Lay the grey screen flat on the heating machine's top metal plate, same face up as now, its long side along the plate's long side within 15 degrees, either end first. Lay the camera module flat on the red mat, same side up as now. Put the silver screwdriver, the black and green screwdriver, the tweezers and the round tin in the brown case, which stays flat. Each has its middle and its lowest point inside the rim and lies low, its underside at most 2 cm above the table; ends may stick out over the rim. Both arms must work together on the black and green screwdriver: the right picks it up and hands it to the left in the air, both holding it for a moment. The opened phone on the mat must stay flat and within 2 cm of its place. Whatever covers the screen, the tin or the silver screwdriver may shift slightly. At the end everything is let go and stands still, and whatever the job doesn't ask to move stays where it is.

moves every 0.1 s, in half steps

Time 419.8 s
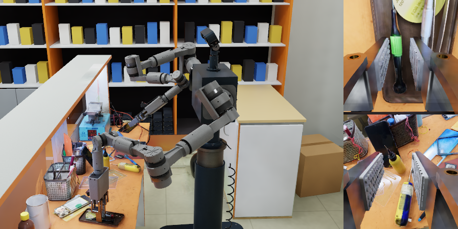C520 R450672690422562495515526595028e453618731 L430725574498600501527499596021e488636526 E500532

L502448500
L506436499
L508422499500500502509
L510412497500500502509
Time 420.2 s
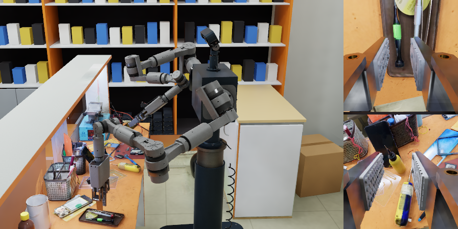C520 R450672690422562495515526595028e453618731 L432710573498600501527500596024e488630524 E500532

L506422497500500500510
L504436498500500500506
L500466500
L498490500
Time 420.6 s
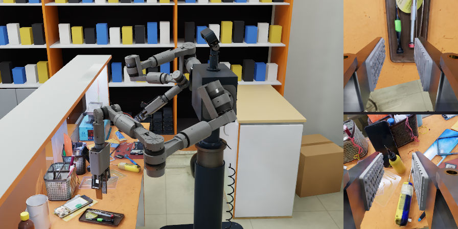C520 R450672690422562495515526595028e453618731 L433699573497600501527500596030e487624523 E500532

hold
hold
hold
hold
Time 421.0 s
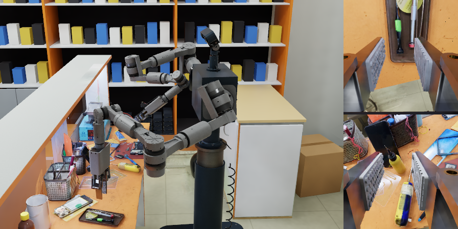C520 R450672690422562495515526595028e453618731 L433699573497600501527500596030e487624523 E500532

hold
hold
hold
hold
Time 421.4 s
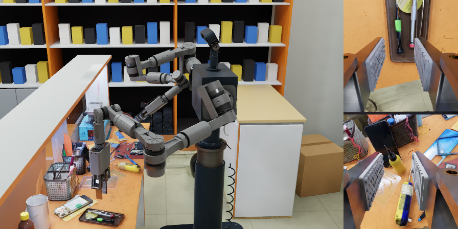C520 R450672690422562495515526595028e453618731 L433699573497600501527500596030e487624523 E500532

hold
hold
hold
hold
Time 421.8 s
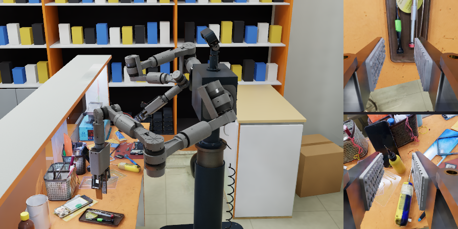C520 R450672690422562495515526595028e453618731 L433699573497600501527500596030e487624523 E500532

done
